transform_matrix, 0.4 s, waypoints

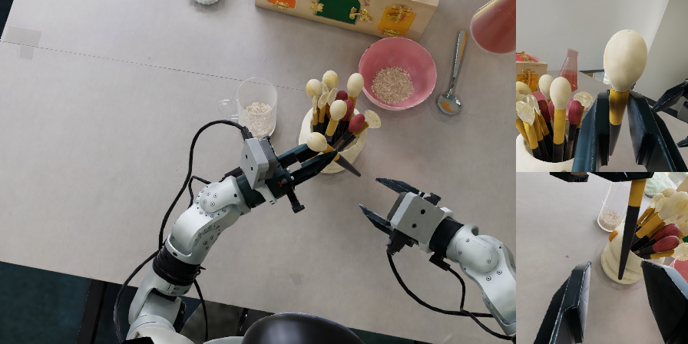R 285 -66 168, 38 80 -47, 92 -28 27, 39. L 324 16 198, 63 -75 22, -77 -57 27, 13. Camera 91 54 908, 24 6 -97, 25 -97 0
right matrix: -0.085 0.923 0.376 0.285 0.531 -0.277 0.801 -0.066 0.843 0.268 -0.467 0.168; gripper: 0.039
left matrix: 0.074 -0.775 0.628 0.324 0.343 -0.572 -0.745 0.016 0.936 0.271 0.224 0.198; gripper: 0.013

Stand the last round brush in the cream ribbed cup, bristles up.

right matrix: 0.037 0.845 0.533 0.280 0.391 -0.503 0.771 -0.111 0.920 0.180 -0.349 0.163; gripper: 0.043
left matrix: 0.250 -0.655 0.713 0.365 0.217 -0.680 -0.700 0.004 0.944 0.329 -0.028 0.234; gripper: 0.000
